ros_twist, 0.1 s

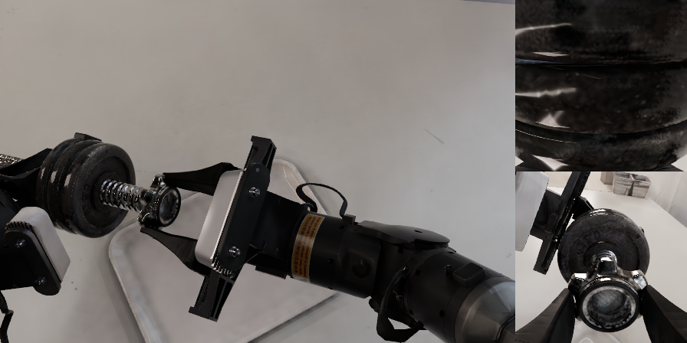R 298 88 186, 26 93 -25, 96 -22 19, 46. L 343 223 147, 90 -31 -30, -36 -16 -92, 23. Camera 92 -18 647, 48 5 -88, 11 -99 0

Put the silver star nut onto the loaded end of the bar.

right_twist: {linear: {x: -0.003, y: 0.003, z: -0.004}, angular: {x: 0.51, y: 1.99, z: -0.49}}
right_gripper: {position: 0.034}
left_twist: {linear: {x: -0.005, y: 0.002, z: 0.000}, angular: {x: 0.00, y: 0.00, z: 0.00}}
left_gripper: {position: 0.000}
